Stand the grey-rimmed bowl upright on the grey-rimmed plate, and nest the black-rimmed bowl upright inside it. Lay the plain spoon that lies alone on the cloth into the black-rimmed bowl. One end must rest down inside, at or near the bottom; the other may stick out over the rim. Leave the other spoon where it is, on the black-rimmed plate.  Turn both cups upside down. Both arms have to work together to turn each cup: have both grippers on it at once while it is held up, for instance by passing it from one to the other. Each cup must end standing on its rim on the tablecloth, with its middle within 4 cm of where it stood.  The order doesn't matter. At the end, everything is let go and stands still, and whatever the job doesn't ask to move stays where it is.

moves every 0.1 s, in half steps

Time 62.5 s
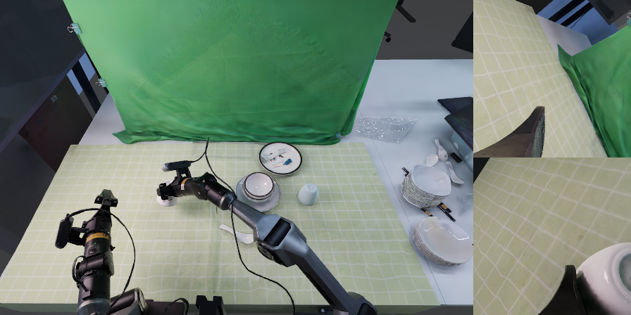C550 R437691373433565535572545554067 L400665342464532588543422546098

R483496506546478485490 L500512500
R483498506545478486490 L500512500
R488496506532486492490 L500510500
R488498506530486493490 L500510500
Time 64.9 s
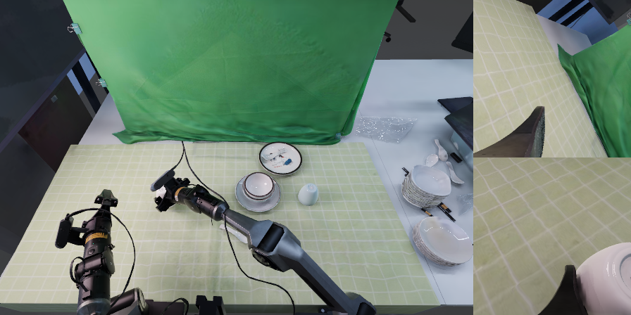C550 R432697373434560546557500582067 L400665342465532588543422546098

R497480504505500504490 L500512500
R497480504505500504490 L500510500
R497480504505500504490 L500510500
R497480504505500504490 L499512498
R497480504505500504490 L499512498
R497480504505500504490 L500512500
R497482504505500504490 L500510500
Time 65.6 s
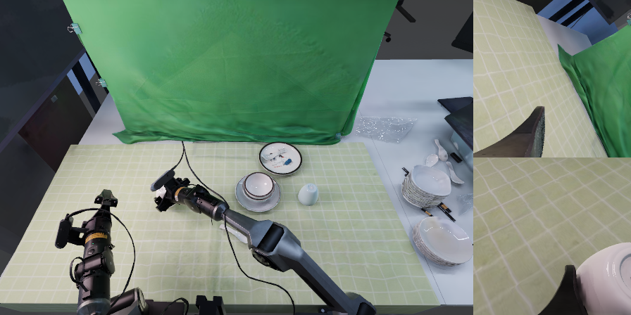C550 R432696373434560546557500582067 L399665342465532588543422546098

R497482504 L500512500
R497484504 L500510500
R499488503 L500510500
R499488503 L500512500
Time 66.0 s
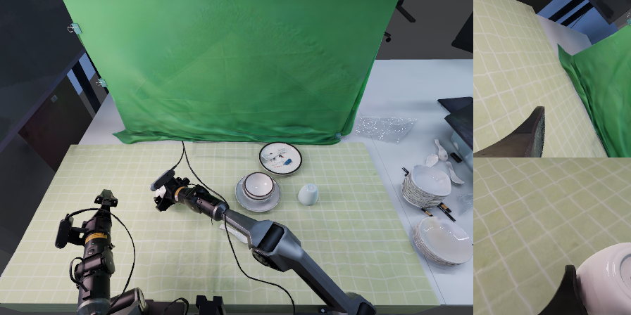C550 R432696373434559546557499582067 L400665342465532588543422546098

R497508504 L500512500
R497528504 L500512500
R497542504502500504490 L500510500
R497556504 L500510500
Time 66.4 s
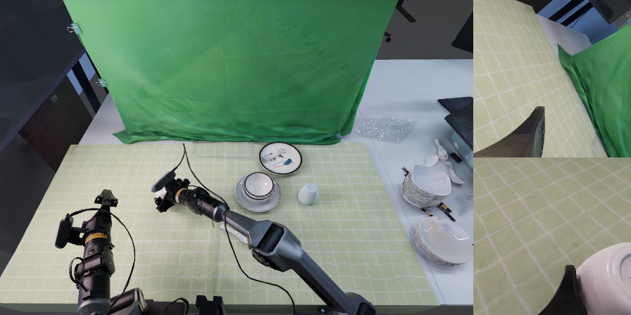C550 R431699373433557547557499582067 L400665342465532588543422546098

R499556503 L500512500
R499550503 L500510500
R499536503 L500510500
R499526503 L500512500
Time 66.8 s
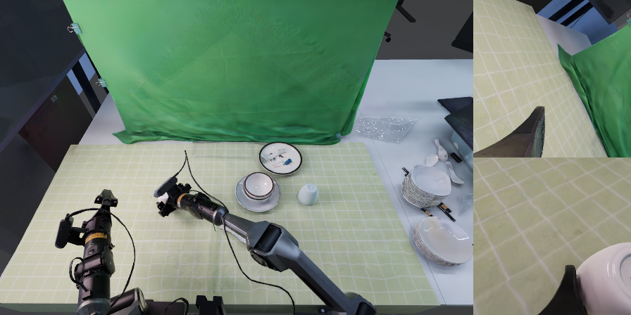C550 R431706373433557547557499582067 L400665342465532588543422546098

R499516503501500502526 L500510500
R499510503501500502526 L500510500
R501508502501500502522 L500512500
R504514500 L500510500
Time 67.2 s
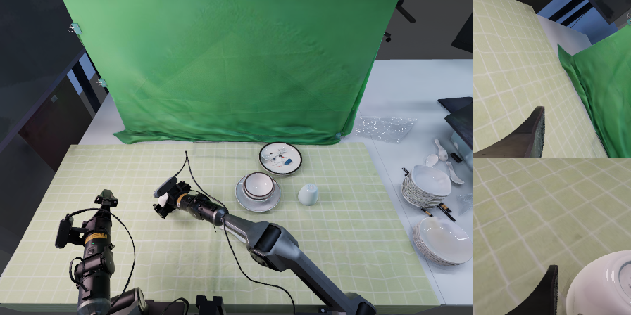C550 R431705374432555548557499582092 L400665342465532588543422546098

R504518500 L500510500
R504516500 L500512500
R504514498 L500512500
R512494494 L500510500
R520474487 L500512500
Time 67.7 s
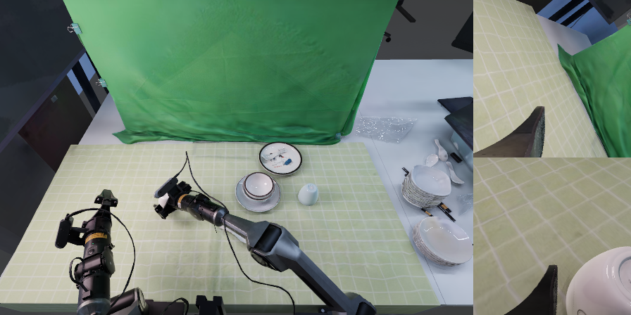C550 R432705373432556548557499582092 L400665342465532588543422546098

R532442479495500496500 L500512500
R539416475 L500510500
R555430467493500486460 L500510500
R568458463488498477460 L500512500
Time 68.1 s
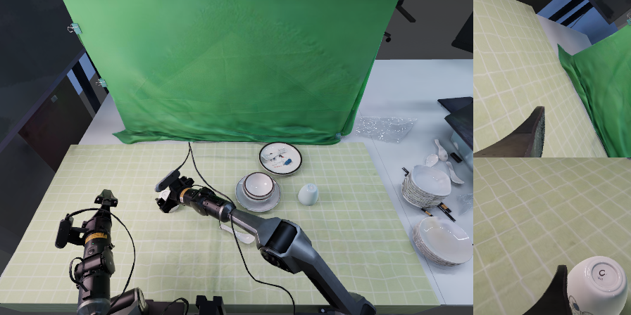C550 R437690369432556547557499582069 L400665342465532588543422546098

R571488463486498473462 L500512500
R577518462483498466481 L500510500
R585534463481498463493 L500510500
R579538471482498464500 L500512500
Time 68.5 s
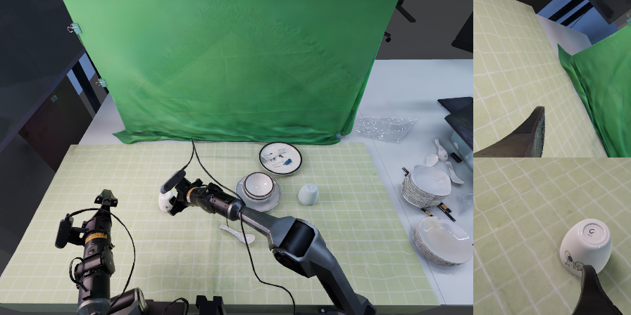C550 R448687363441569542556498583041 L400665342465532588543422546098

R584536470482498464500 L500512500
R587536469481496463500 L500510500
R579534471483496466500 L500510500
R583534469482496464500 L500510500
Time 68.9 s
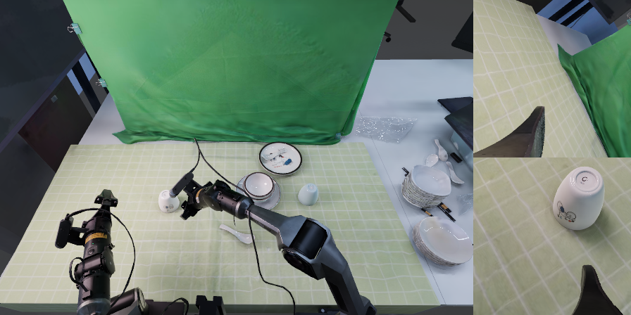C550 R459690358452581535554495584041 L400665342465532588543422546098

R587534464479496464500 L500510500
R582532467481496467500 L500512500
R584530466480496465500 L500510500
R589532463479496464500 L500510500
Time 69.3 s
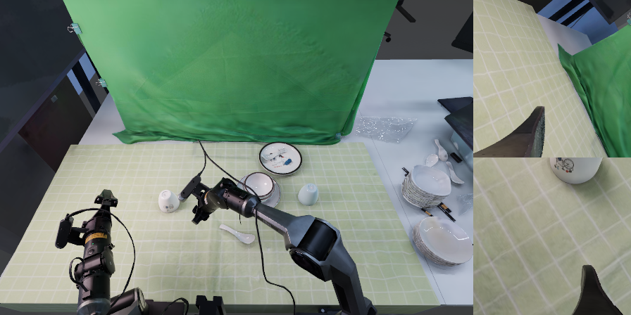C550 R469691354463589528552495586041 L400665342465532588543422546098

R584530466480496465500 L500510500
R587530464478496466500 L500510500
R585528463476496467500 L500510500
R583528464477498469500 L500510500
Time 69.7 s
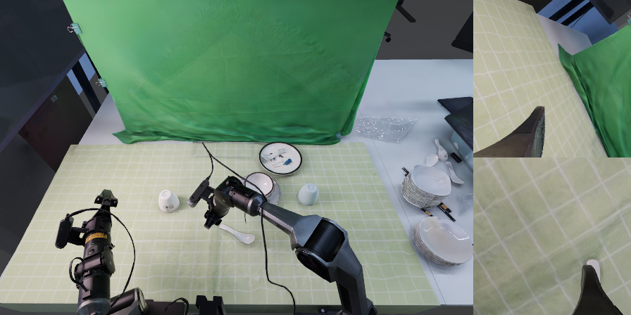C550 R481693349477596518549495587041 L400665342465533588543422546098

R561522473484498477500 L500508500
R553522477485498479500 L499508498
R550520479485498480500 L499506498
R550518479485498480500 L500504500
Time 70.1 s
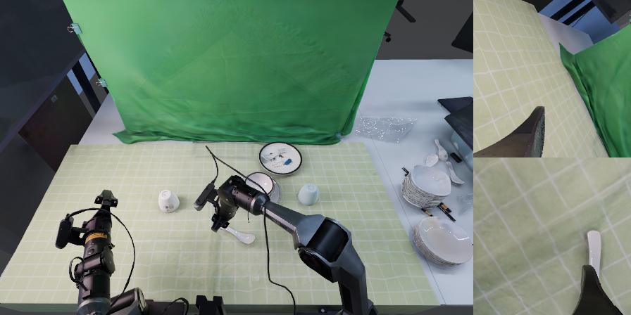C550 R488695346485598512548497587041 L399666342465533587542422547098

R548518480486498482500 L500504500
R542516481487498484500 L500504500
R538516483488498486500
R535516484488498486500
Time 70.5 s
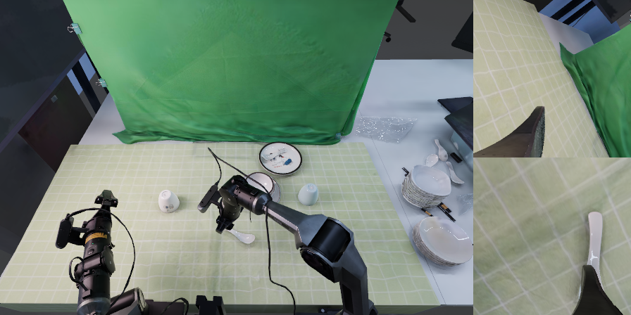C550 R492695344490599508548498588041 L399666342465534587542422547098

R535514484488498486500
R535514484488500486500
R531514486489500488500
R528514488493500490500
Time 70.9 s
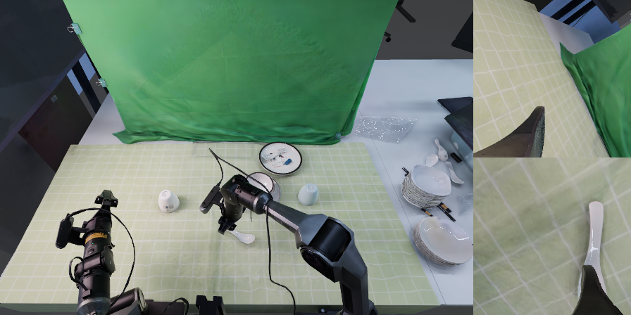C550 R494696343493600506547498588041 L399666342465534587542422547098

R522512491494500492500
R520512490494498492500
R518510491494498492500
R517510494494500492500
R517510494494500492500
R517510494495500494500
R517510494495500494500
R517510494495500494500
R516512492494500492500
R516512492494500492500
R516512492494500492500
R516512492494500492500
R516512492494500492500
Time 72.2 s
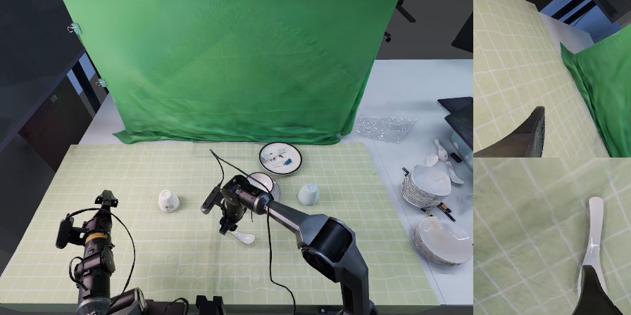C550 R495696343494600505547498588041 L399666342465534587542423547098

R514510493495500494500
R512510494495500496500
R511510495495500496500
R512510496495500496500
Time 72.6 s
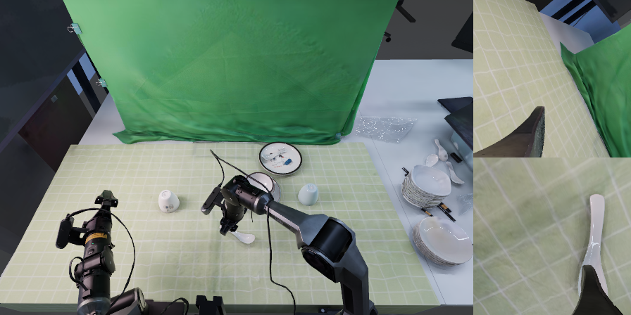C550 R496696342495600505547498588041 L399666342465534587542423547098

R512508496495500496500
R511510495495500496500
R511508495495500496500
R511508495495500496500
R511510495495500494500
R511508495495500496500
R511508495495500496500
R516538492491502491500
R525568487487506489500
R523564488487506489500
R518572491490504489500
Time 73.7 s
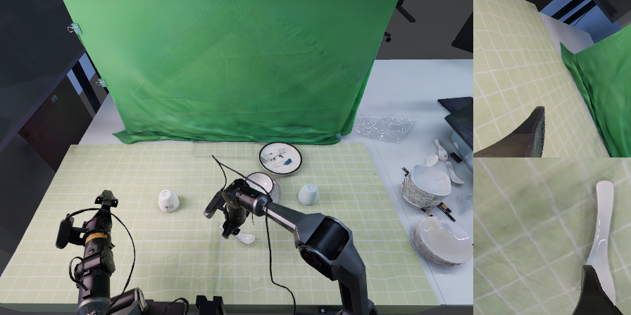C550 R498702341499600501548499588041 L399666342465534587542423547098

R512574494492504493500
R509576495493504495500
R510576497495502496500
R508564498495502496500
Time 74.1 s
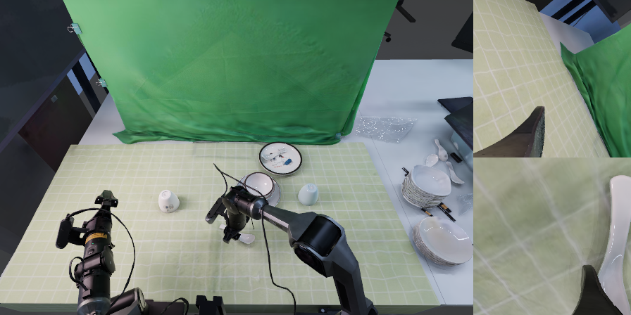C550 R499712341500600500549500587041 L399666342465534587542423547098

R507556496
R507544496
R509538495
R509528495496502497460
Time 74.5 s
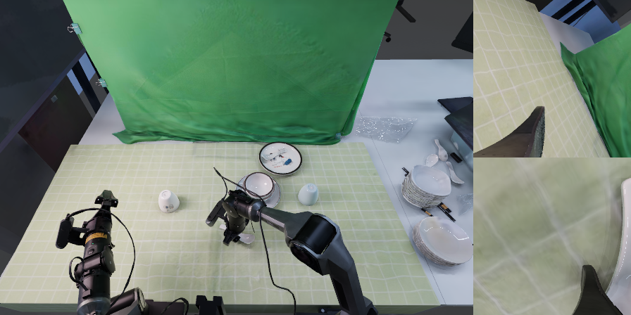C550 R498716341500600500549500587034 L399666342465534587542423547098

R509522495496502497460
R510520493494502496475
R512520492494502496481
R512520492494502496481
R512520492495502496481
R512498492495502496490
R510478493495502496490
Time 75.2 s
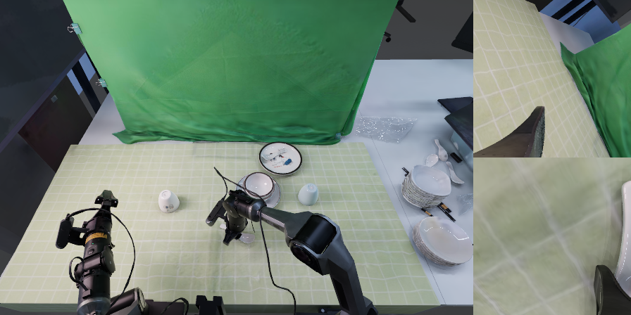C550 R498716341500600501549500587021 L399666342465534587542423547098

R509444491
R505412493497502499490
R504388495503502505490
R504382495508502512490
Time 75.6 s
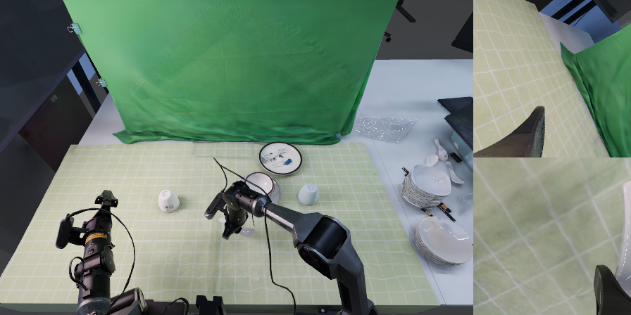C550 R498705342499600502549499587021 L399666342465534587542423547098

R504422494506502508490
R505462493
R505494493
R505504493
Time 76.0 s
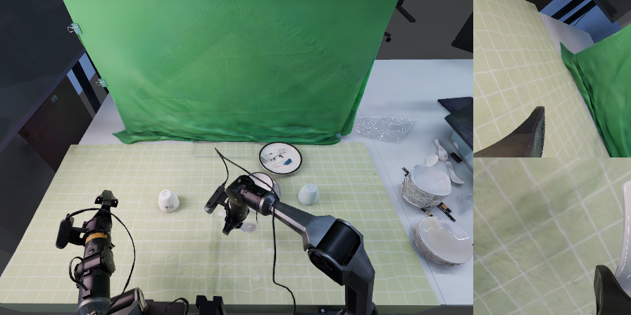C550 R498694342493600506550498587021 L399666342465534587542423547098

R505504493
R505504493
R506504495
R504504495
R503502496
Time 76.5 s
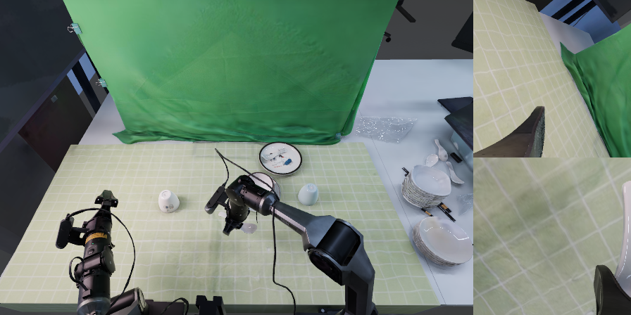C550 R498694341494600506550498587021 L399666342465534587542423547098

R501502497
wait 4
R509498527500506509490
R516496557505514518490
R519494562506516520490
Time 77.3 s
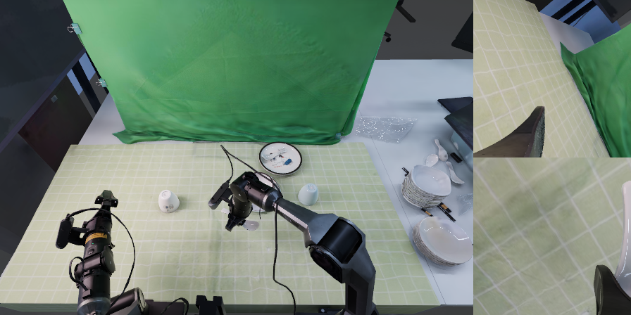C550 R501694346492599506554500584021 L399666342465534587542423547098

R517492572510516524490
R516490575514514527490
R514490567513512525490
R517488572516512523490
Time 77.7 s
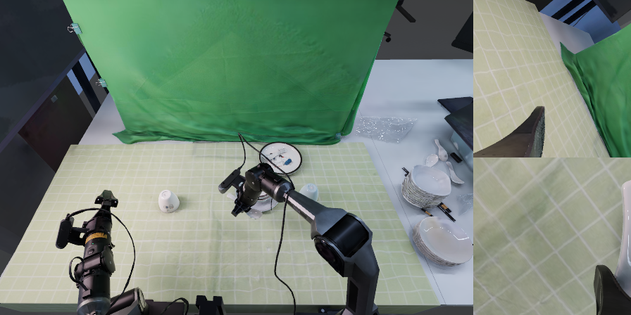C550 R504693357480597512561502579021 L399666342465534587542423547098

R520488578518514522490
R519488571517512520490
R519488576520514521490
R521488579520514521490
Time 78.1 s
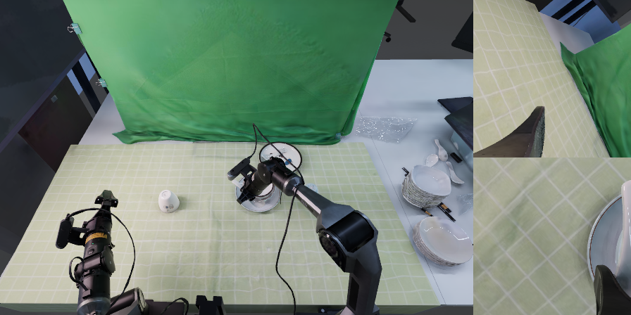C550 R507691369471593523567502574021 L399666342465534587542423547098

R518492574519514519490
R520494578521514519490
R521496584523514518490
R520496575521512514490
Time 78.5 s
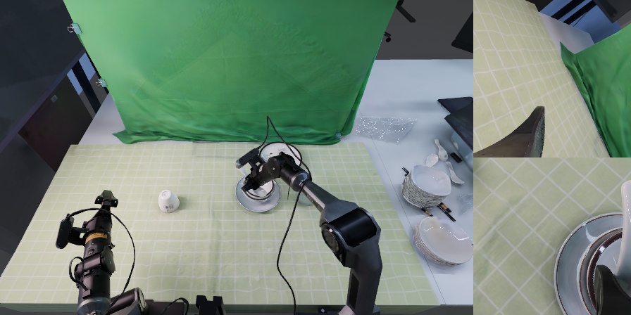C550 R511690381465587535573502569021 L399666342465534587542423547098

R520514570520512512490
R518530570520512512490
R511550553516508510490
R509566531509504504490
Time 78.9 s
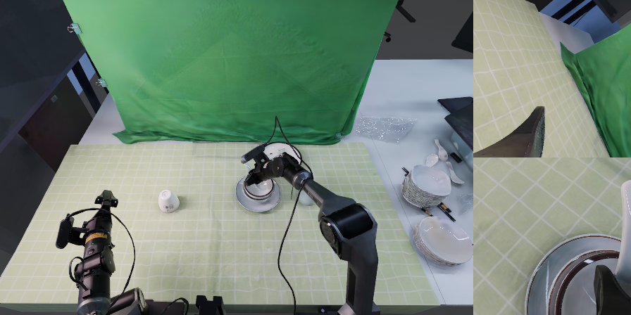C550 R513695390462581544576500565021 L399666342465534587542423547098

R506562515
R503554510
R505540509
R504530507
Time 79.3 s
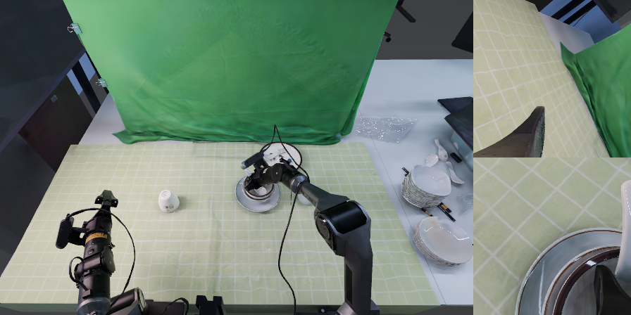C550 R513703390461581544576500565021 L399666342465534587542423547098

R505518506503504501514
R505512506502504499513
R505508506502502499510
R505508504
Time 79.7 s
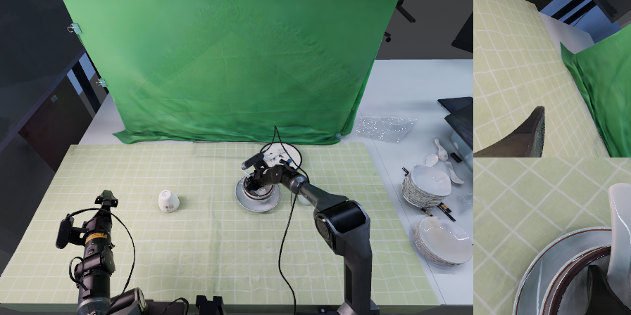C550 R513703390461580545576500565032 L399666342465534587542423547098

R503508505
R505508504
R507488501
R512470496503502501500
R518442486
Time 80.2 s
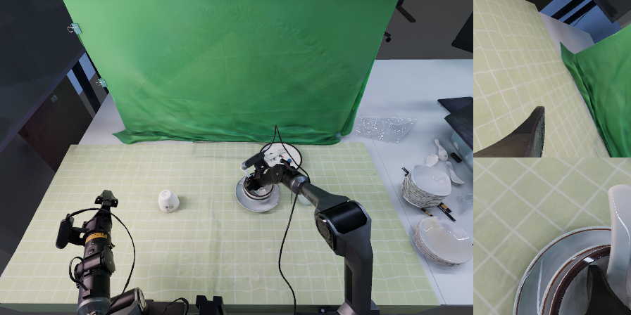C550 R513703390461580545576500565032 L399666342465534587542423547098

R522418477
R517426455505500497540
R513442437507498492540
R506466438507498492540
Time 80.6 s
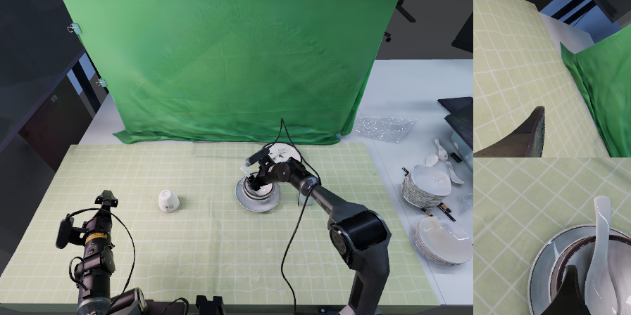C550 R516689383462579547576497565072 L399666342465534587542423547098

R495480433510494493534
R490486429514492493521
R491488435517492494507
R490486433519490497500
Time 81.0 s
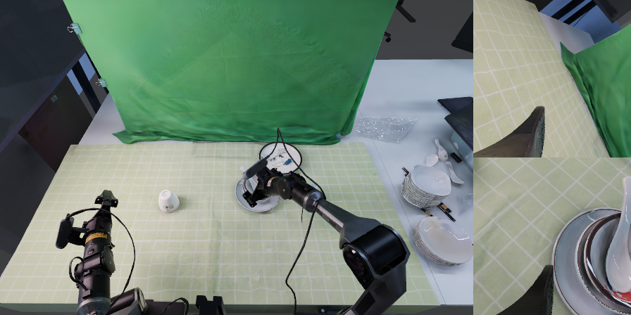C550 R515687370463579550573491568098 L399666342465534587542423547098

R489484434518490500500
R488484437518490500500
R491488460513494500500
R494490467512494501500
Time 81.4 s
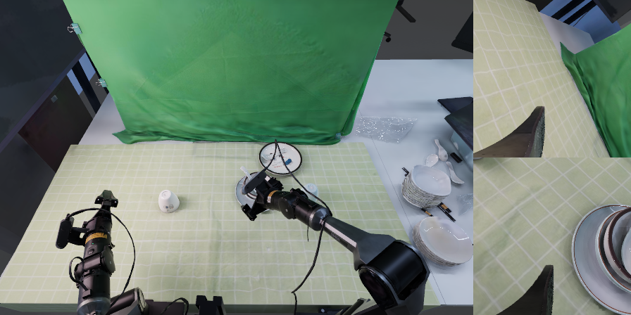C550 R513685361461576553569486571098 L399666342465534587542423547098

R494490471510492502500
R493490470510492502500
R493492472510492502500
R494492479508494503500
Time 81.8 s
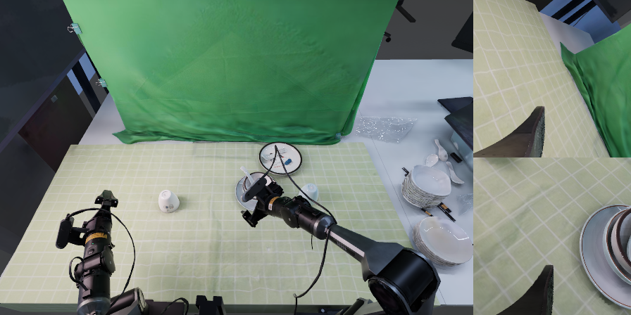C550 R513684356459573554566483573098 L399666342465534587542423547098

R495494482507496501500
R496494484507496501500
R496494484507496501500
R496494484508494503500
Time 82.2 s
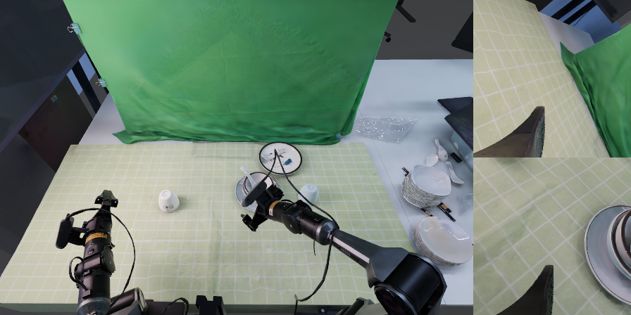C550 R512684353458572555565482574098 L399666342465534587542423547098

R496494488506496504500
R497496495
R497496499
R497496499
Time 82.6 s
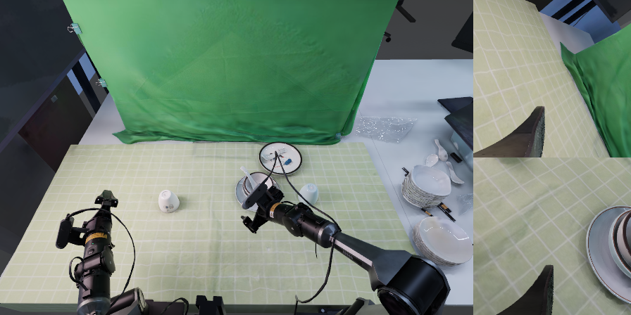C550 R512683352457572555564481574098 L399666342465534587542423547098

R496496500
R496496500
R497498499
hold
R498496501
R498496501
R498496501
R498496501
R498496501
R498496501
R498496501
R497496499
R498496501
R498496501
R498498501
R498498501
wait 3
R498496501
hold
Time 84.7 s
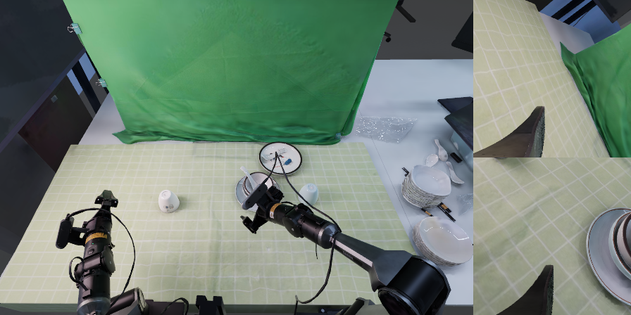C550 R512683352457571556564481574098 L399666342465534587542423547098

hold
hold
hold
hold
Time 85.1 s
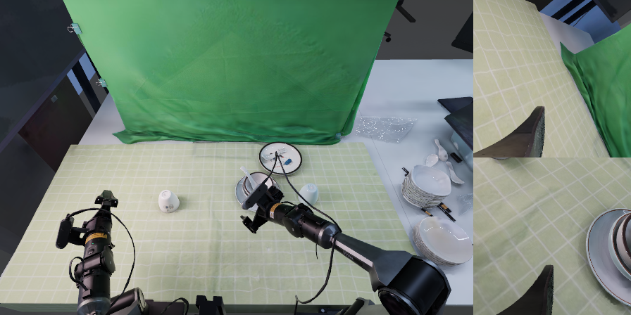C550 R512683352456570556564481574098 L399666342465534587542423547098

hold
hold
hold
hold
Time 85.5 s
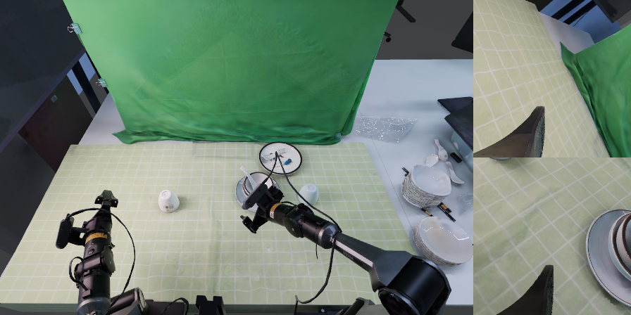C550 R512683352456570556564481574098 L399666342465534587542423547098

hold
hold
hold
hold
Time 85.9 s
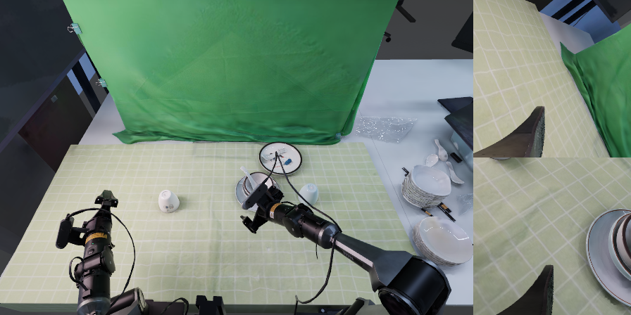C550 R512683352456570556564481574098 L399666342465534587542423547098

done
